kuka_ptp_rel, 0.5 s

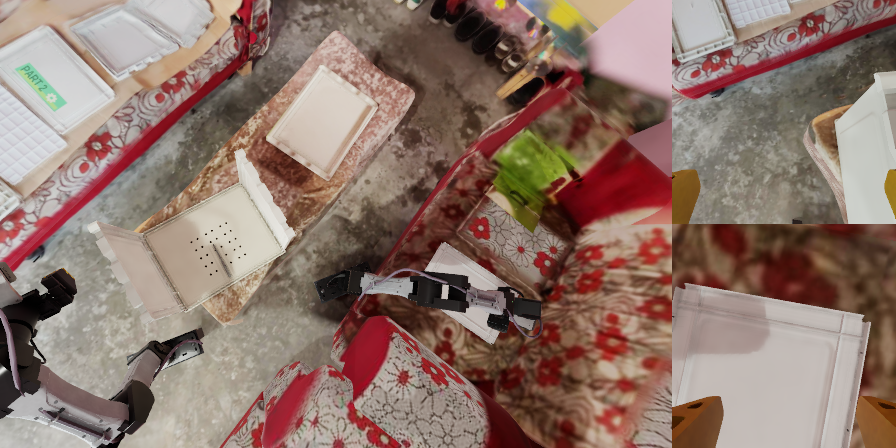R joints -121 122 98 -30 9 12, -302 -768 111, -43 -43 -80, -70 71 0, 67. L joints 22 75 112 -88 9 10, 253 381 393, 65 9 -75, 14 -99 0, 94. Camera 78 -73 1180, 11 -23 -97, -36 -91 18

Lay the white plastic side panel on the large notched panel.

R: PTP_REL {A1 -3.00, A2 11.16, A3 17.34, A4 -6.43, A5 2.94, A6 4.55}
R: GRIP(67.6)
